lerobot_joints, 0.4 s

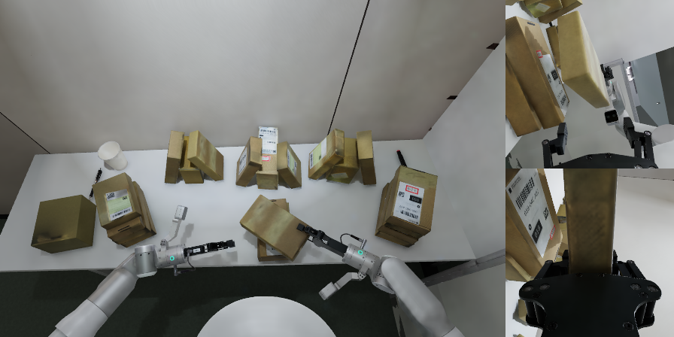R joints -11 61 -12 -117 -46 -30 -6, 379 -112 174, 49 87 -9, -2 11 99, 40. L joints -8 68 36 -105 -114 39 -40, 339 112 161, 20 -98 1, -22 -4 97, 70. Camera 105 -3 1030, 50 5 -87, 2 -100 -4
{"right_j1.pos": -11.4, "right_j2.pos": 61.1, "right_j3.pos": -12.3, "right_j4.pos": -117.1, "right_j5.pos": -45.5, "right_j6.pos": -30.5, "right_j7.pos": -5.7, "right_grip.pos": 56, "left_j1.pos": -8.0, "left_j2.pos": 67.9, "left_j3.pos": 36.3, "left_j4.pos": -104.9, "left_j5.pos": -113.8, "left_j6.pos": 39.3, "left_j7.pos": -39.6, "left_grip.pos": 99}

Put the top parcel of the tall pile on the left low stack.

{"right_j1.pos": -2.9, "right_j2.pos": 61.3, "right_j3.pos": -15.3, "right_j4.pos": -112.7, "right_j5.pos": -45.8, "right_j6.pos": -40.3, "right_j7.pos": -5.0, "right_grip.pos": 0, "left_j1.pos": -8.8, "left_j2.pos": 63.3, "left_j3.pos": 37.6, "left_j4.pos": -99.2, "left_j5.pos": -116.7, "left_j6.pos": 42.1, "left_j7.pos": -41.5, "left_grip.pos": 100}
